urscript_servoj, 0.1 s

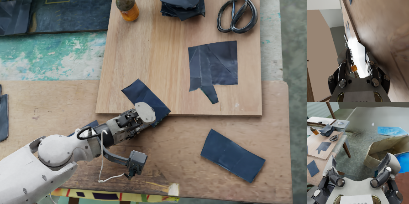R joints -80 -58 121 -131 -35 -8 79, 453 -354 283, 93 23 -28, 24 -97 -1, 126. L joints 18 -22 26 -92 110 24 21, 452 242 28, 53 -76 -39, -21 32 -92, 44. Camera 165 5 885, 34 24 -91, 8 -97 -23
servoj([-1.3988, -1.0103, 2.1187, -2.2797, -0.6129, -0.1387, 1.3836]) # right
rq_move(0) # right
servoj([0.3177, -0.3779, 0.4607, -1.5996, 1.9283, 0.4188, 0.3694]) # left
rq_move(166) # left

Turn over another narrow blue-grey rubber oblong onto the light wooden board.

servoj([0.3192, -0.3799, 0.4614, -1.6023, 1.9273, 0.4186, 0.3705]) # left
rq_move(173) # left
